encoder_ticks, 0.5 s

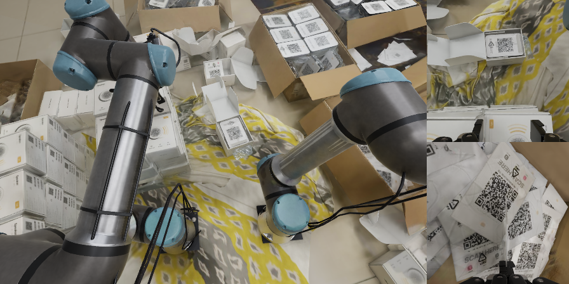R joints 5 -70 99 -106 -62 -41, 300 -709 133, 45 23 -86, 62 61 49, 1. L joints 76 -110 97 -84 -104 -113, 372 181 410, 4 -25 -97, -99 -15 0, 56. Camera -111 41 973, 46 -2 -89, -9 -100 -2
2101,1248,3177,841,1344,1582,1,2916,798,3157,1098,868,759,56

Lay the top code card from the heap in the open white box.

2106,1223,3157,878,1345,1588,0,2916,798,3157,1098,868,759,56
